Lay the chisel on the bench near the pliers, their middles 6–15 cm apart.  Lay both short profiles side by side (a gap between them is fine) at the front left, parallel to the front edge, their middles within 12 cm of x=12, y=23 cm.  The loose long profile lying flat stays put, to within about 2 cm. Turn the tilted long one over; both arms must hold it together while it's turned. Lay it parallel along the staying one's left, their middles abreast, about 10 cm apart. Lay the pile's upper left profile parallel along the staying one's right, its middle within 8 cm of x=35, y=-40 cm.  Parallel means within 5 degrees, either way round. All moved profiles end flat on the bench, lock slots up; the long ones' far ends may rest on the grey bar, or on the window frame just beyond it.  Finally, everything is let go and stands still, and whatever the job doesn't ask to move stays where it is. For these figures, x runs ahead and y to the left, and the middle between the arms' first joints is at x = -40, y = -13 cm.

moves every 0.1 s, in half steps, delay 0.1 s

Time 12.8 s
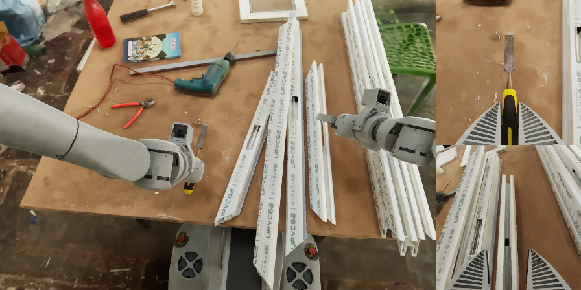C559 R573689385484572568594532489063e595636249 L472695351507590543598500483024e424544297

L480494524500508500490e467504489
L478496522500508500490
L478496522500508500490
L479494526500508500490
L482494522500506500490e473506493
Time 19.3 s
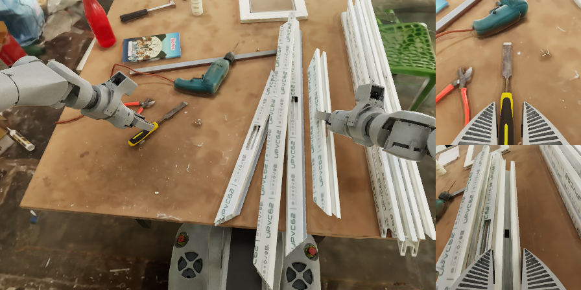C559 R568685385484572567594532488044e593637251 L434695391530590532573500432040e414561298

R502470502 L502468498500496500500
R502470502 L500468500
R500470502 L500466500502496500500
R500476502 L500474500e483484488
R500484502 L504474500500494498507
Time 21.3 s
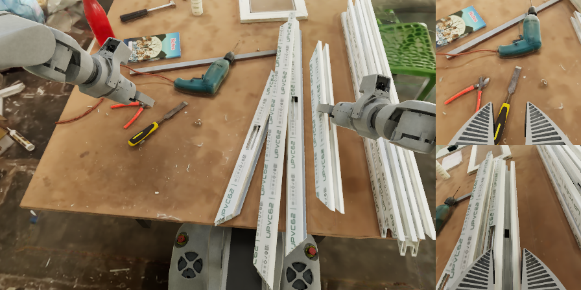C559 R568678385484572568594532489044e593635253 L438668391518589542591501458051e406544288

L506472499500486500500
L508468503502488500500
L508474503502492500500
L508474503500490500505
L508470501500488500505
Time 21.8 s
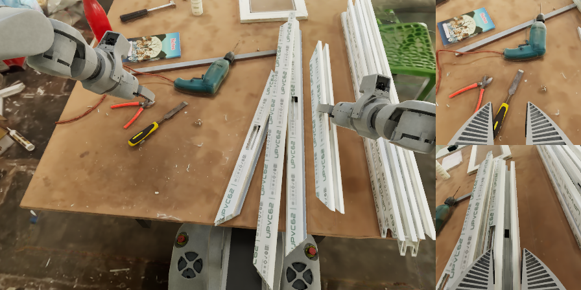C559 R568678385484572568594532489044e593635253 L439662391514589544595500469053e405541286

L508468503502490500500
L508472503502490500500
L508472503502490500500
L511474505502492500500
L511478507502494500500
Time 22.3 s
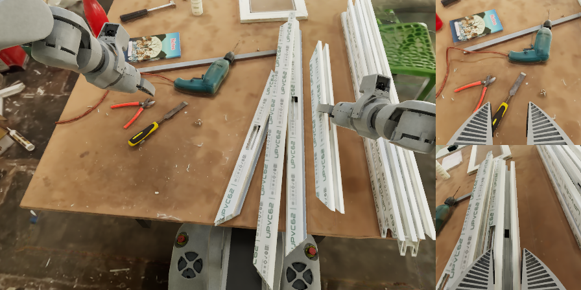C559 R568678385484572568594532489044e593635253 L440657390509589545598501479056e406539285

L509480507502494500506e494500497
L507480505502494500506e494502497
L502492496500494498500
L504490498500494498500
Re510494499 L504484504
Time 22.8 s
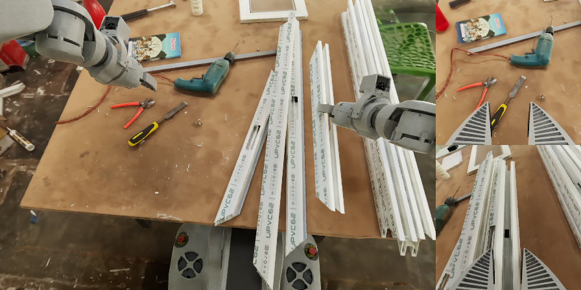C559 R568678385484572568594532489044e594635253 L441653391507589545599500485061e406538285

Re510494499 L507482505502496500500
R502498504 L505484506
R496498502 L507484507502496500500
L507484505502494500500
L507484507
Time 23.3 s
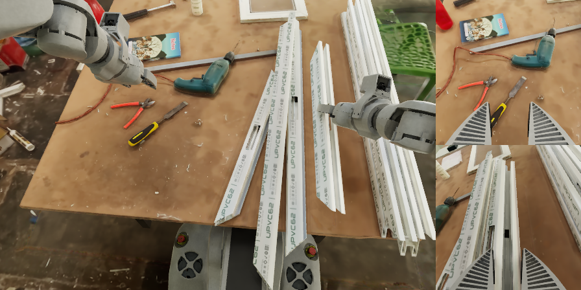C559 R569678385484572568594532488044e595634253 L442651390505589546599500489061e406537285

L507484505502496500500
L507484505
L507484505502496500500
L507486505502496500500
L507484505502496500500
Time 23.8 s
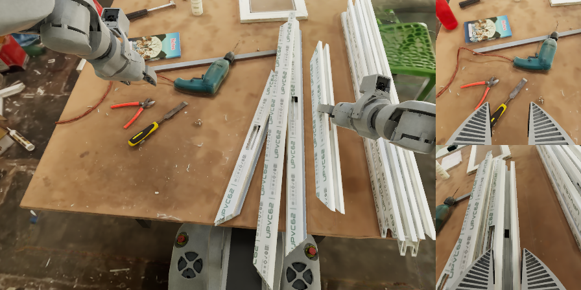C559 R569679385484572568594532488044e595634253 L442648391503589546600501492061e407536284

L507488505
L505492506
L504494504
L502494504
L502494504
L502494504
L502496504
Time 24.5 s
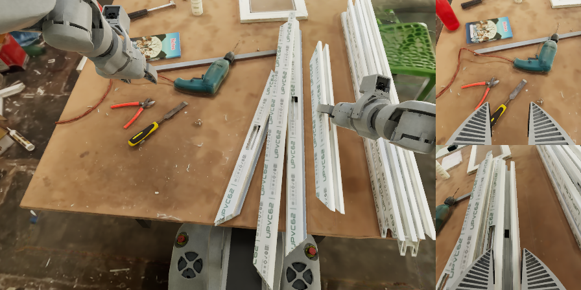C559 R568679385484572568594532488044e595634253 L443647391502589546600501494061e407535284

hold
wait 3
R476496497499492492490
R449492491499482486490
R434486489500478482490
R437484491502478478490
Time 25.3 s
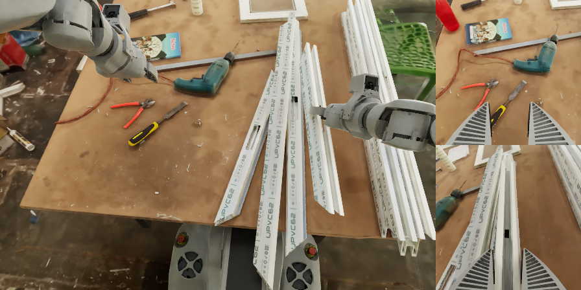C559 R561678384482573566596527496044e594633255 L443646391502588547600501494061e407535284

R447488494500482482490
R447486496502482482490
R439486492504480479490e497482524
R445486494504482481490e504478522
R454476499506482483490
